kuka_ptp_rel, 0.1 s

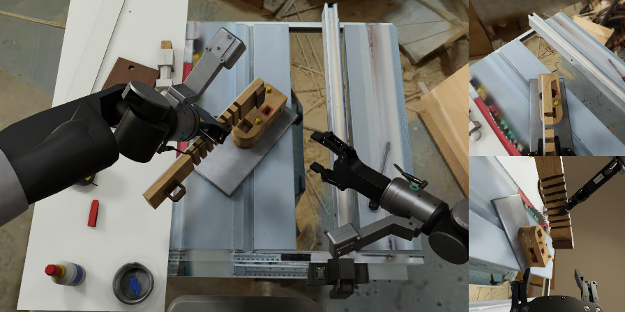R joints 97 77 -126 -120 -1 -4 -3, 439 -113 154, 61 70 -37, 42 10 90, 69. L joints -118 36 127 -100 -125 35 12, 497 63 147, 35 -36 -87, -65 -76 6, 17. Camera 172 32 909, 33 0 -95, 1 -100 0

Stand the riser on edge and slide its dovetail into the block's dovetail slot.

R: PTP_REL {A1 -0.06, A2 0.01, A3 0.09, A4 0.00, A5 -0.01, A6 0.00, A7 0.02}
R: GRIP(70.4)
L: PTP_REL {A1 0.38, A2 0.21, A3 0.27, A4 -0.23, A5 0.68, A6 -0.75, A7 0.47}
L: GRIP(0.0)
